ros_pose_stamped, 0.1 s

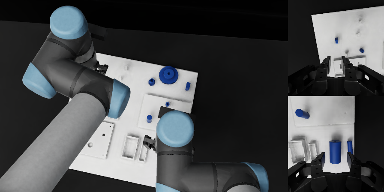R 427 -93 80, 1 0 -100, -19 -98 0, 46. L 628 147 123, 0 0 -100, -24 -97 0, 24. Camera 248 -43 1069, 32 2 -95, 8 -100 0
right_pose: {position: {x: 0.4266, y: -0.0932, z: 0.0801}, orientation: {x: -0.995, y: 0.096, z: -0.004, w: 0.002}}
right_gripper: {position: 0.0456}
left_pose: {position: {x: 0.6281, y: 0.1471, z: 0.1231}, orientation: {x: 0.992, y: -0.123, z: 0.002, w: 0.000}}
left_gripper: {position: 0.0238}

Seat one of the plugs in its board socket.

right_pose: {position: {x: 0.4227, y: -0.0924, z: 0.0603}, orientation: {x: -0.996, y: 0.094, z: 0.001, w: 0.002}}
right_gripper: {position: 0.0458}
left_pose: {position: {x: 0.6591, y: 0.1372, z: 0.0557}, orientation: {x: 0.995, y: -0.096, z: -0.001, w: 0.001}}
left_gripper: {position: 0.0241}
